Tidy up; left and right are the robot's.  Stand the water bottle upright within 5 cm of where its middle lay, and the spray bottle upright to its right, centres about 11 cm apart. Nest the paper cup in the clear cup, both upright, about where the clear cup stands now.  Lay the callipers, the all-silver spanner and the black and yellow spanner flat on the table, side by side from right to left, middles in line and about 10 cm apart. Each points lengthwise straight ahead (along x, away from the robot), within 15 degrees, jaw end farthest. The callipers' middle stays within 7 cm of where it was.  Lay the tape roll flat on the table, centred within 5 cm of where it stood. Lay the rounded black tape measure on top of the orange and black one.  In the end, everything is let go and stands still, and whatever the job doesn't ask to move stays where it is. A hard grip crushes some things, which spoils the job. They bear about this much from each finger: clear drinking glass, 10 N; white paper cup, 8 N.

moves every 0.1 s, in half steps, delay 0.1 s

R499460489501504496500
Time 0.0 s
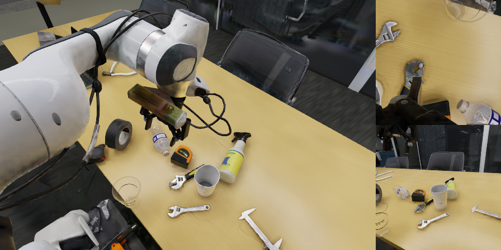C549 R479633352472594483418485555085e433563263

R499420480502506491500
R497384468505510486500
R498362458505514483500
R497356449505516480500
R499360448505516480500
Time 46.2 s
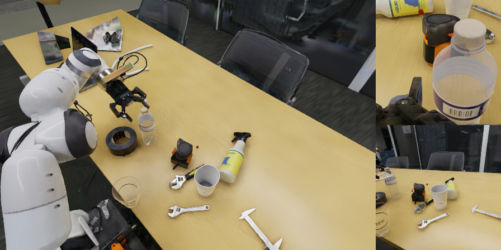C549 R457661406568546443434504425084e419607331

R560450454515516535500
R566460444516514536500
R565472440518512537500
R562484434520512537500
R560492430520512537500
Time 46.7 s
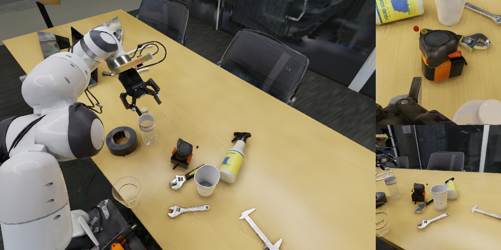C549 R471651399552562441425500434084e429595324

R560500427520512537500
R560506427523512537500
R559510429523510537500
R559512429525510536500
R559512432526512537500
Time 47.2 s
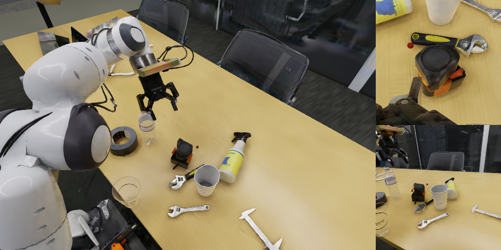C549 R485650387533576445418494442084e438582311

R559512432527512535500
R559510435527512535500
R559510437527512535500
R558510439529512534500
R559510443529512534500
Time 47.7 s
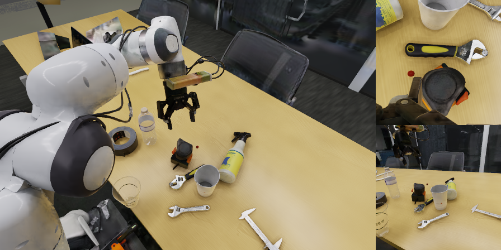C549 R500651375512587452414485451084e446575300

R559510446530512532500
R560510449530512532500
R561512450530512530500
R560516452530512530500
R560522454528512528500
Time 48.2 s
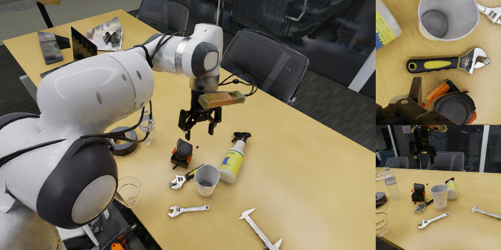C549 R513652363491593464412476459084e451572292

R560526457528512528500
R541520475524506519500
R537526482521504516500
R532530491521504513500
R532534494521504513500
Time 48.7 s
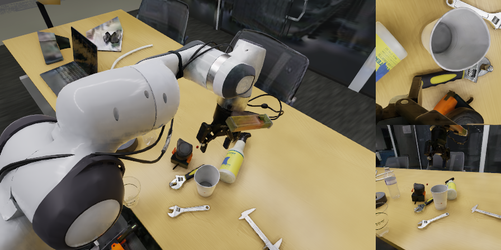C549 R523655354477594474413468463084e456572289

R527528500518502510500
R525528499516502509500
R521526503515500508500
R520524505515500508500
R519522506516500506500
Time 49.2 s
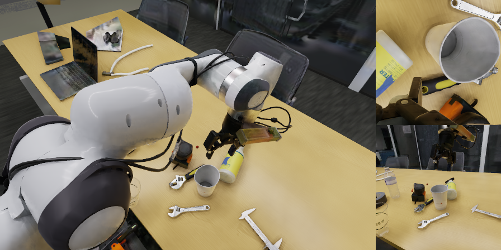C549 R527660351471593478413465465084e458573289

R520522507514500505500
R519520506514500505500
R517520508514500505500
R517520508514500505500
R516516509513500504500
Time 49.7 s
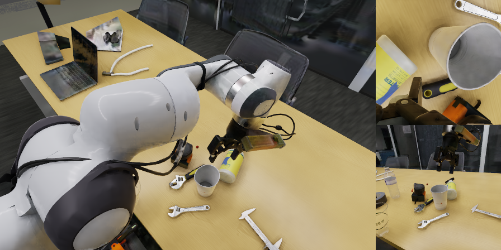C549 R529663350468593481414463466084e460574289

R512512511511500502500
R509508514513498501500
R508504515511498499500
R508504515511498499500
R506504514511498499500
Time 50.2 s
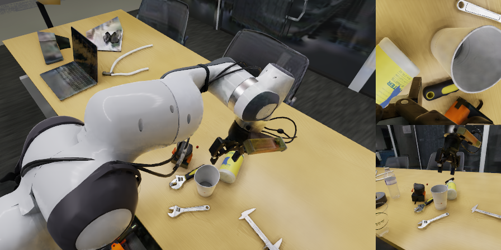C549 R530663350467593483414463466084e461574289

R505504510510498501500
R503502503507498501500
hold
hold
hold
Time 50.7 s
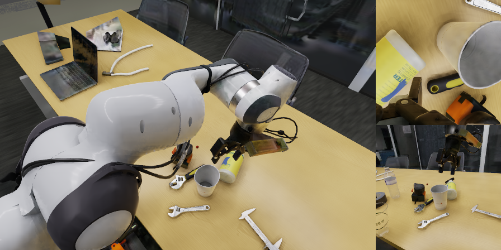C549 R531664351467593486414464463084e461574289

R497498500
R497498500
R497498500
R497498500
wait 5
R493516499499502499460
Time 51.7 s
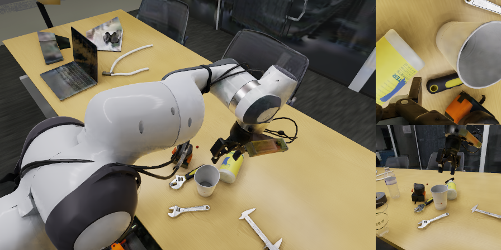C549 R530664351467593486414464463084e461574289

R490530496499504499460
R485542492497504500460
R482548490497506500463
R482548490497506500472
R481544491499506499482
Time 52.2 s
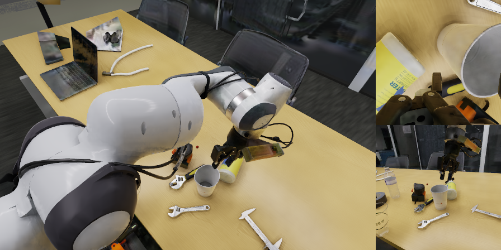C549 R528671350467593486414464464043e460574289

R481536494500504500491
R487520496
R489514498
R491512498
R491512498
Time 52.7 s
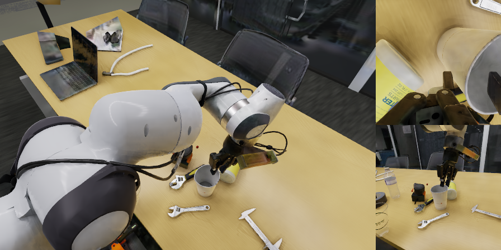C549 R526677349466593486414464464034e460573288

R491514498
R493516499
R493516499
R494510500
R497504500
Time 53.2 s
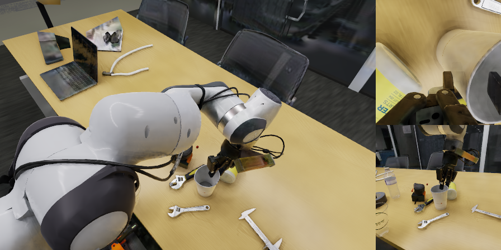C549 R525680348466593486414464464034e459573288

hold
hold
hold
hold
R500500500499504499476
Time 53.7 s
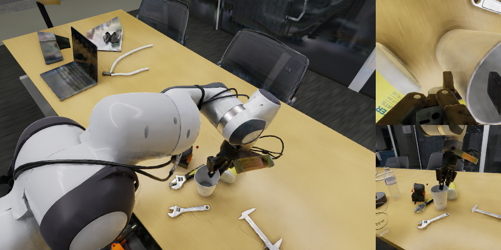C549 R525680349467593487414464464034e459573288

R500502500499502499476
R500502500499502499479
R500502500500500500489
hold
hold
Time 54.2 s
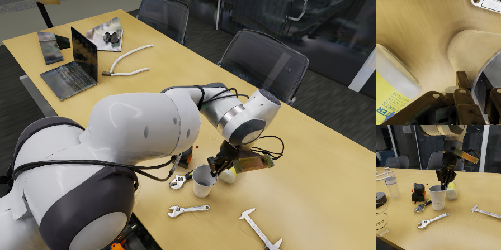C549 R525680348467593487413464465010e459573288

R490500496
R478500491500500500500
R471494487
R467490486
R467484483
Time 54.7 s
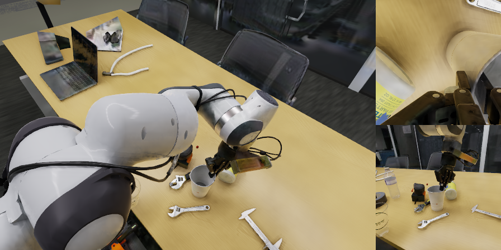C549 R521680348466593487413464465010e458572286

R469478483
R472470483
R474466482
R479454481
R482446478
